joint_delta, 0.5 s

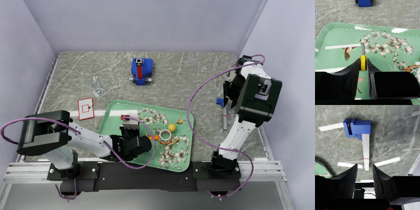R joints -19 108 79 -59 -2 -9, 304 -404 70, 4 3 -100, -16 -99 -3, 34. L joints -82 91 30 10 -70 -49, 194 55 73, 96 -6 -27, -6 -100 0, 15. Camera -197 -38 878, 53 -2 -85, -1 -100 1

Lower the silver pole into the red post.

R504508486523508504501 L500500500500500500485
